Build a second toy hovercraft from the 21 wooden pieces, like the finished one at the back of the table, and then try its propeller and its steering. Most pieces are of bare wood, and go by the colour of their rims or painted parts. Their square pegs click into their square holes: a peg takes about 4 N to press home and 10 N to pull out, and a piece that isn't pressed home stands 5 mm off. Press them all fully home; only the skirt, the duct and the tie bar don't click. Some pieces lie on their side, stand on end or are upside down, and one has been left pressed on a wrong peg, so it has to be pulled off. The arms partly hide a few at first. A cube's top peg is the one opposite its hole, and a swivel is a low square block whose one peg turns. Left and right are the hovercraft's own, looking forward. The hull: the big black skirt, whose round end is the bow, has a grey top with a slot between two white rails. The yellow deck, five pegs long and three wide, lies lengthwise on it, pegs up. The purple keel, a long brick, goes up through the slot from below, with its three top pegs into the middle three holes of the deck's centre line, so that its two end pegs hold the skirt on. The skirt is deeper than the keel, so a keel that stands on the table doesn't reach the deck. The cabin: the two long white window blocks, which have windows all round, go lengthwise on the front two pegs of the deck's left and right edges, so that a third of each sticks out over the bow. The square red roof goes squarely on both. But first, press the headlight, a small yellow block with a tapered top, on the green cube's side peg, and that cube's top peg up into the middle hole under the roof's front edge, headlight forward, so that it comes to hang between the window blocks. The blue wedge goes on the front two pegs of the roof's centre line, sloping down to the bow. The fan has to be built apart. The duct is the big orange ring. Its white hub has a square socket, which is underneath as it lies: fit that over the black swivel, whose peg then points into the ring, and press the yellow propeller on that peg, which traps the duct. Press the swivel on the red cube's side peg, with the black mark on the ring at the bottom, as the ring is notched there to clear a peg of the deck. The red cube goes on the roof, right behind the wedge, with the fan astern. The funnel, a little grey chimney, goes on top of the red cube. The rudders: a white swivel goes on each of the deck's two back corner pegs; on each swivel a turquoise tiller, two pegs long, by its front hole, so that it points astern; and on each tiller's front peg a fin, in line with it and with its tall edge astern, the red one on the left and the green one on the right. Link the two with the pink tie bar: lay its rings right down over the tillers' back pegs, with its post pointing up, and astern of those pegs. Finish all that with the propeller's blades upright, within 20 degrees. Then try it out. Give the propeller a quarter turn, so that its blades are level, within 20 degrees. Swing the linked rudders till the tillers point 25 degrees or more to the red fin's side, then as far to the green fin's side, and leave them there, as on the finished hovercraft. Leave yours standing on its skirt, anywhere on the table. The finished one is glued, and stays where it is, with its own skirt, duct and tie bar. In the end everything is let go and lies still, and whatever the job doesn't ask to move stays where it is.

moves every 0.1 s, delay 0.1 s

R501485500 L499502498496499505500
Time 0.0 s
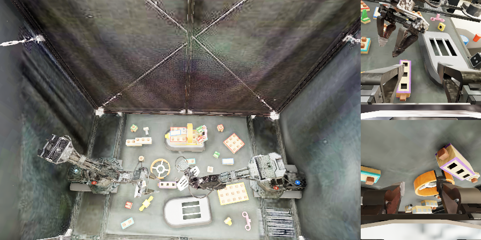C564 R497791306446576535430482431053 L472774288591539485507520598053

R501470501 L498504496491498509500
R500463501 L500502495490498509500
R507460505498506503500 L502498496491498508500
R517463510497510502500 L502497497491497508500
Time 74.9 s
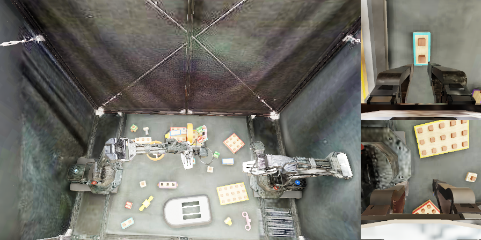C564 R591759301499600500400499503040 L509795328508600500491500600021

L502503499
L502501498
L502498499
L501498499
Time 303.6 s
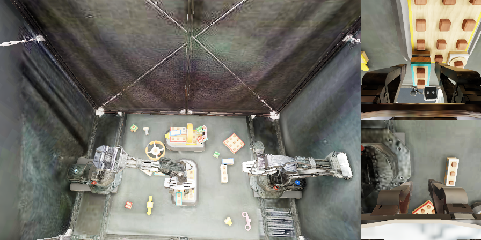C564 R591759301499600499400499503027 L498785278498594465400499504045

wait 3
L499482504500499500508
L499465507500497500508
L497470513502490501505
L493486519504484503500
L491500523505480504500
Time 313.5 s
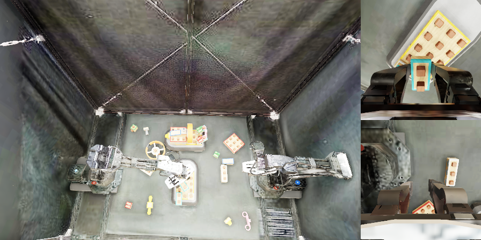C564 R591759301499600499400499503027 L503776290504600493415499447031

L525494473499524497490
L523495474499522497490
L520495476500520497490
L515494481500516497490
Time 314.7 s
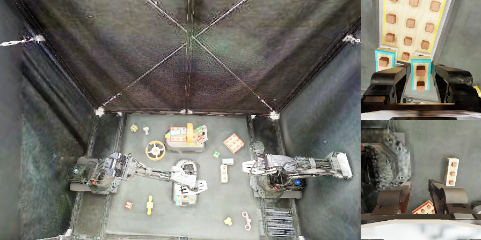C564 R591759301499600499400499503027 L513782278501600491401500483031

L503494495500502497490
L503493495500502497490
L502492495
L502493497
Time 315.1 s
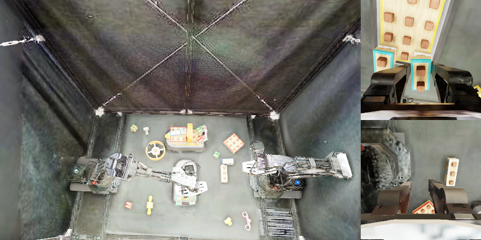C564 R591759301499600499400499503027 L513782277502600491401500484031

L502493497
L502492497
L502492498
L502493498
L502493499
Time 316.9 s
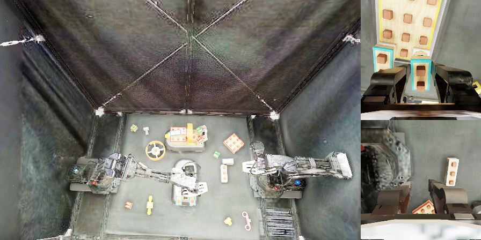C564 R591759301499600499400499503027 L514781277504599491401502486031

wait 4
L500502500
hold
L500502501
L500502500
L500502500
hold
L499504500500499501490
L498507501500499502490
L498509501
L498510501
L498510501500499503490
L497512502501499503490
L498510502501500503490
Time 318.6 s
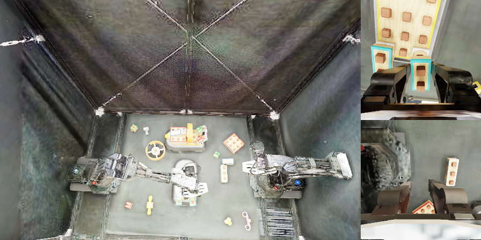C564 R591759301499600499400499503027 L514782276503599490401502485031

L499507502
L498506502
L499504501
L500504501
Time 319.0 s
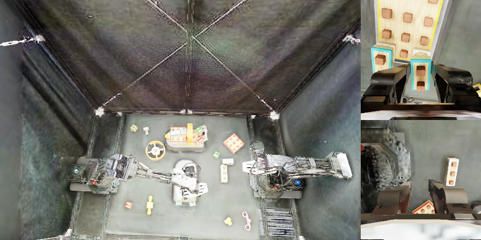C564 R591759301499600499400499503027 L514783276502600491401501485031

L499505501
L499502501
hold
hold
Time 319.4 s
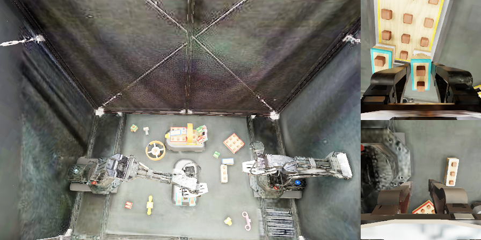C564 R591759301499600499400499503027 L513784276501600491401500485031

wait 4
L500502500
L500504500
L499506500
L499506501
L499507500
L499508500
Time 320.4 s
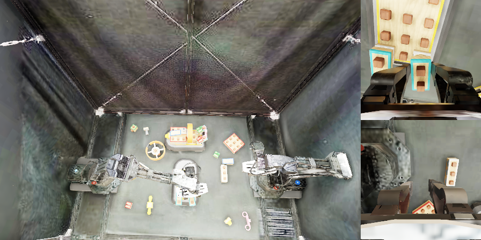C564 R591759301499600499400499503027 L514785276501600491401500485031

L498509501500500502490
L497511501
L496512501
L495513501501500503490
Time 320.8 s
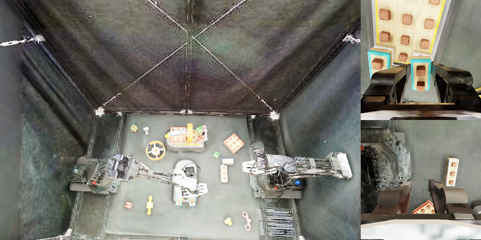C564 R591759301499600499400499503027 L513786276501600491401500485031

L495514502501500503490
L495517502501500504490
L494517502501500504490
L495516502501500504490
L496511501501500503490
L497507501501500502490
L499504500500500501490
L500500500500500500490
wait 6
L500500501500506500490
L500500500500511500490
L500499500500515500490
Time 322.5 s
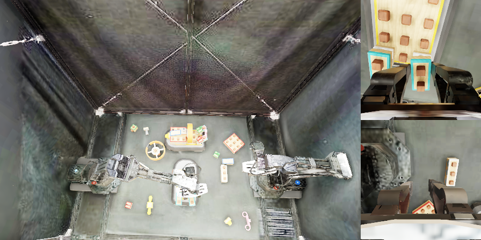C564 R591759301499600499400499503027 L513786276501600491400500491031

L499500500500515501490
L500499500500510500490
L500500501500504500490
L500500501
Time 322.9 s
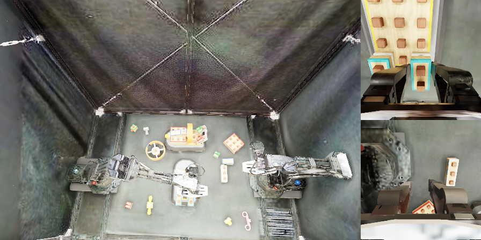C564 R591759301499600499400499503027 L513786276500600491400500504031

L500500501
L501499500500501500515
L500499500500501500515
L501499500500501500514
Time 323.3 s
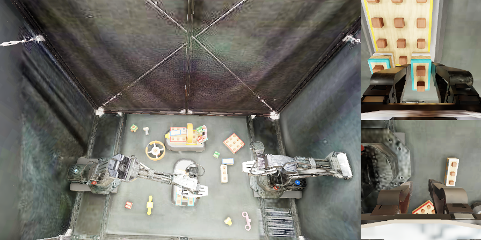C564 R591759301499600499400499503027 L513786276499600491400499504042

L502497500
L502497499
L502497499
L501498499
L501498500
hold
L501498500
L499481500500501500508
L497464499500502500508
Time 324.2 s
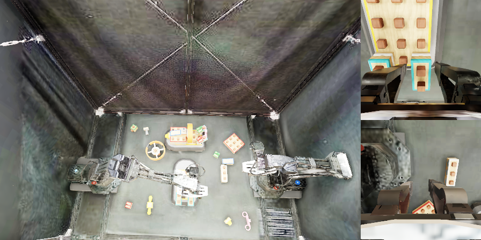C564 R591759301499600499400499503027 L513785276499600491400499505048

L486467490500509501505
L475476480499515501500
L477485480499513500500
L472492476499515501500
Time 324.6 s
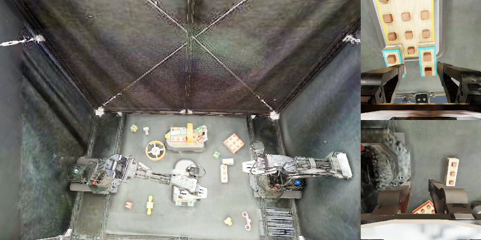C564 R591759301499600499400499503027 L508778272496599491402498518052

L467495478499517502500
L473496483499514501500
L471496482499515501500
L466497482499517502500
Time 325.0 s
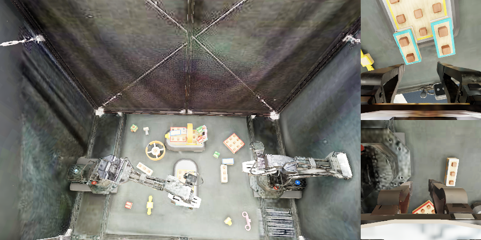C564 R591759301499600499400499503027 L499778266492599491407496536052

L472496486499513501500
L469497485499514501500
L464499485499517502500
L470499488499514502500
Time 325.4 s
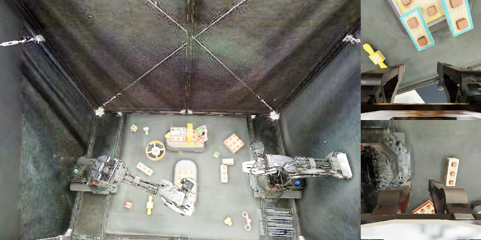C564 R591759301499600499400499503027 L489777261488599492415495553052

L467499487499515502500
L463500488499517502500
L470499490499514501500
L467500490499514502500
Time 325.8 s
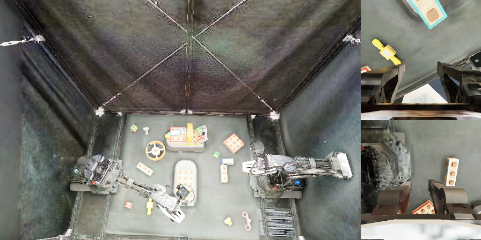C564 R591759301499600499400499503027 L479777256485599493427494568052

L462501492499516503500
L469501494499513502500
L466502494499515502500
L462503495499517503500
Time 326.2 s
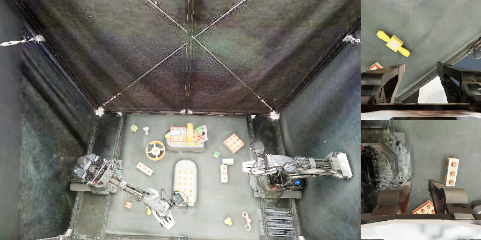C564 R591759301499600499400499503027 L469778254482598494440493580052

L468503496499513503500
L466503497499514503500
L462504499499517503500
L468503499499513502500
